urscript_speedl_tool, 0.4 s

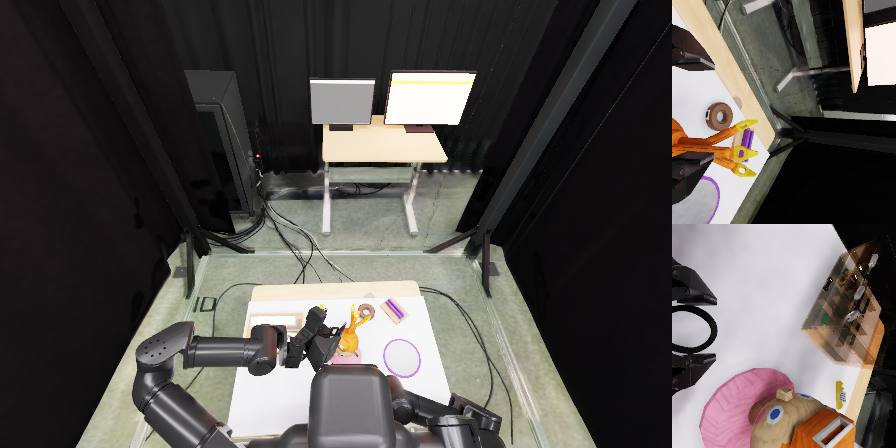R 21 1133 275, -42 75 51, 79 3 61, 44. L 18 960 450, 56 43 71, 79 0 -62, 75. Camera 1211, 2 73 68, 100 -2 0

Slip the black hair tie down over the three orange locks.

speedl(in_tool([0.107, 0.089, -0.180, 0.42, 0.06, -0.22]), a=5) # right
rq_move(174) # right
speedl(in_tool([0.000, 0.000, 0.000, 0.00, 0.00, 0.00]), a=5) # left
rq_move(71) # left
